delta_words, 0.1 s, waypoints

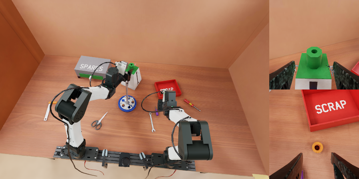R 211 846 459, 2 78 63, 100 0 -3, 45. L -28 717 639, 46 19 87, 88 -1 -47, 60. Camera 920, 2 83 55, 100 -2 0

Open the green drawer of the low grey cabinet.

R right 0 tipaway 0 open 1 L left 115 down 48 near 35 tipnear 9 ccw 7 tipleft 7 close 12
